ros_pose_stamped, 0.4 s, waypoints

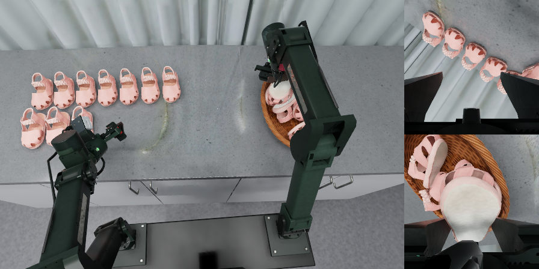R 433 -284 182, 17 -38 -91, 55 80 -23, 59. L 324 286 129, 81 -18 -55, -17 83 -53, 83. Camera -23 17 823, 41 -3 -91, -7 -100 0
right_pose: {position: {x: 0.4327, y: -0.2843, z: 0.1815}, orientation: {x: 0.270, y: 0.938, z: -0.164, w: 0.139}}
right_gripper: {position: 0.0594}
left_pose: {position: {x: 0.3243, y: 0.2855, z: 0.1292}, orientation: {x: -0.206, y: 0.856, z: -0.209, w: 0.425}}
left_gripper: {position: 0.0826}

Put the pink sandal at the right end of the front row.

right_pose: {position: {x: 0.4311, y: -0.2087, z: 0.1918}, orientation: {x: 0.300, y: 0.948, z: 0.069, w: 0.083}}
right_gripper: {position: 0.0533}
left_pose: {position: {x: 0.3350, y: 0.2194, z: 0.1467}, orientation: {x: -0.328, y: 0.804, z: -0.358, w: 0.343}}
left_gripper: {position: 0.0838}
